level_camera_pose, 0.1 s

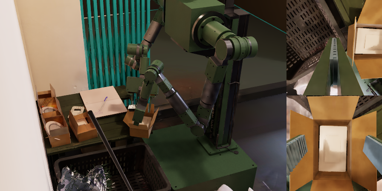R -12 1004 1535, -9 92 -39, -98 0 21, 79. L -30 1000 1413, -22 96 17, 19 -13 97, 0. Base. Camera 1128, 0 52 86, 100 0 0
R497751634491592461402500521079 L492750603478596517519487597000 B500500500

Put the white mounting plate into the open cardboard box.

R491747637491592463402498520086
